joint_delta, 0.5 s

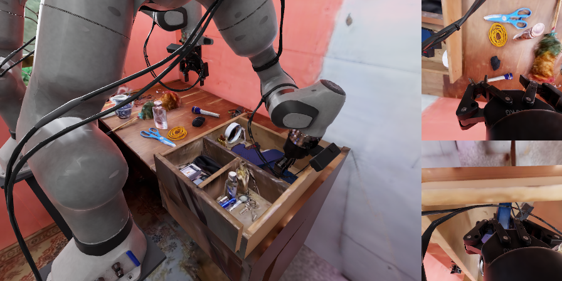R joints -1 27 -22 -122 33 139 -129, 516 -496 31, 2 20 -98, -99 14 1, 34. L joints -11 25 -17 -95 8 118 -34, 601 12 214, 0 0 -100, -7 100 0, 88. Camera -49 -660 538, 62 54 -57, 66 -75 1

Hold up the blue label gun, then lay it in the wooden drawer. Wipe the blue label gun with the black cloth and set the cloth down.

R496507505500508508492466 L506473498486490488508500
